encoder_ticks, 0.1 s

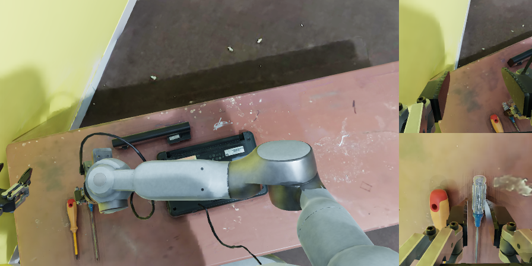R joints -22 92 -60 69 126 -10 55, 300 251 15, 0 33 -94, 0 -94 -33, 21. L joints 59 19 28 -127 -80 -13 -10, 356 340 270, 66 -24 -71, -34 -94 0, 56. Camera 130 -7 1238, 23 -4 -97, -18 -98 0
1797,3090,1367,2838,3485,1931,2669,21,2714,2263,2364,598,1133,1905,1938,56

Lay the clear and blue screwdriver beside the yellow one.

1797,3090,1367,2839,3485,1931,2670,22,2714,2263,2364,598,1133,1905,1938,56
